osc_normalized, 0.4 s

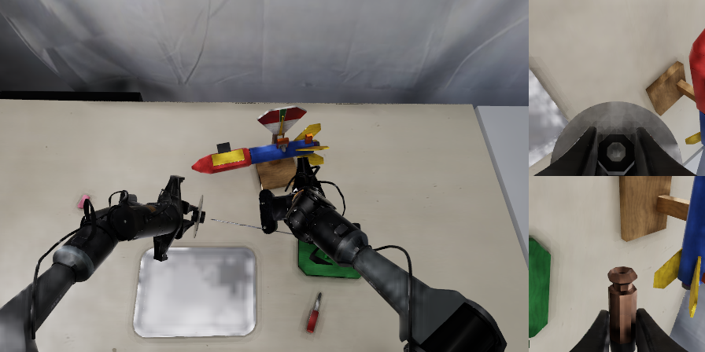R 360 -132 178, 54 -14 -83, 84 14 53, 17. L 330 113 150, 43 -43 -79, 80 -22 56, 23. Camera -4 -3 926, 48 -5 -88, -2 -100 4

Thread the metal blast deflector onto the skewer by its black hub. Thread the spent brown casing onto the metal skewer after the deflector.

[-0.181, 0.211, 0.052, 0.024, -0.141, 0.164, 1.00, 0.000, 0.000, 0.000, 0.000, 0.000, 0.000, 1.00]
